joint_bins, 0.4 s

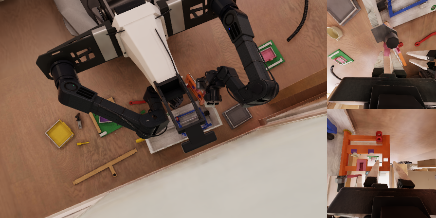R joints 56 142 -59 -60 -4 106, 64 115 140, -12 70 -70, -99 -16 0, 33. L joints -38 103 -17 -53 34 0, 143 189 181, 0 0 -100, -42 -91 0, 13. Camera 328 -115 1494, -13 6 -99, 42 91 0

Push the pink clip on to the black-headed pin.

128 128 128 128 128 128 87 128 124 118 142 128 128 0
